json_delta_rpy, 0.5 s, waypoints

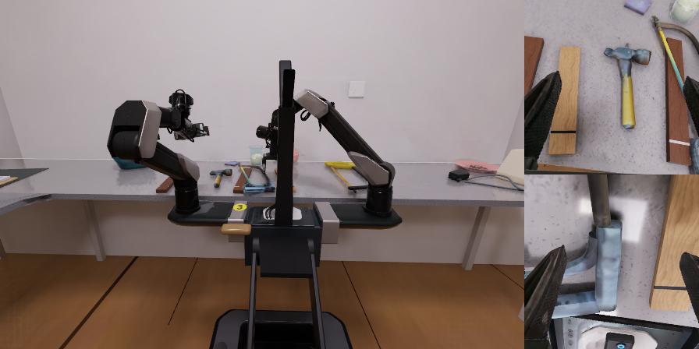R 256 22 63, 6 6 -100, 9 -99 -6, 79. L 153 335 239, 93 0 -36, 6 -98 16, 88. Camera -787 40 389, 95 3 -31, 4 -100 0

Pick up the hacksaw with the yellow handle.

{"right": {"position": {"x": 45.9, "y": -101.6, "z": 16.4}, "rotation": {"roll": -0.7, "pitch": -0.7, "yaw": -1.2}, "grip": 0.90}, "left": {"position": {"x": 77.9, "y": -19.0, "z": 19.5}, "rotation": {"roll": -8.6, "pitch": 25.4, "yaw": 0.7}}}
